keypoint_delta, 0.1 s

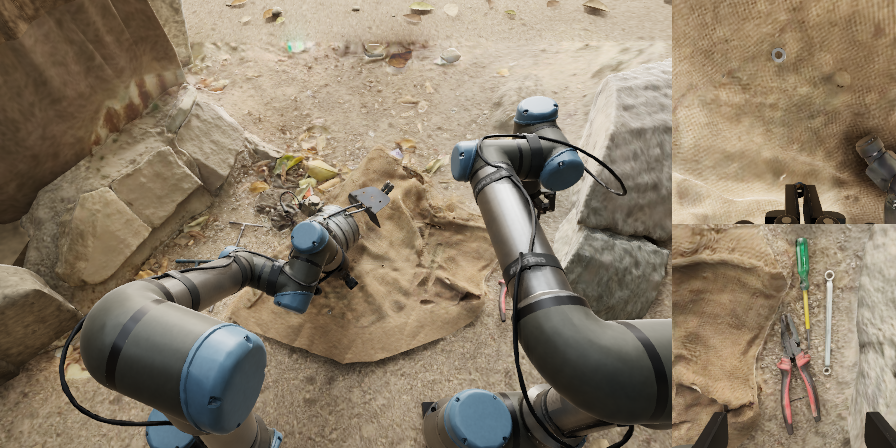R 445 828 566, 21 97 -14, 92 -24 -31, 87. L 20 1019 494, 26 95 14, -61 5 79, 8. Camera 1110, -1 83 55, 100 1 0

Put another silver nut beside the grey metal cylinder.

R500500500496502501504499498 L538476497494501497488502512
